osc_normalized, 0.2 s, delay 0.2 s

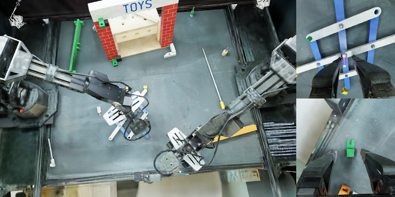R -256 -78 25, -21 33 -92, 85 53 0, 46. L -78 91 32, 0 0 -100, -54 84 0, 17. Camera -290 14 818, 32 -2 -95, -8 -100 -1

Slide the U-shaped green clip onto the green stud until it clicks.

[0.000, 0.000, 0.003, 0.000, 0.000, 0.000, -0.49, 0.000, 0.000, 0.000, 0.000, 0.000, 0.000, 0.40]
